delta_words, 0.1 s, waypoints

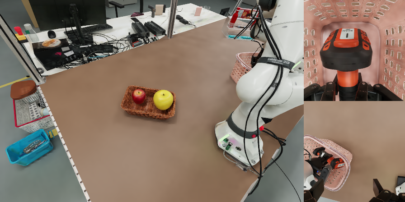R 932 301 1050, -17 94 -28, 76 31 58, 88. L 777 594 856, 0 100 -2, 16 -2 -99, 34. Camera 671, 6 75 66, 100 -8 0

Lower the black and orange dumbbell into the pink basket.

R right 1 tipaway 1 tipright 1 L right 2 down 15 away 1 tipaway 1 ccw 1 close 34
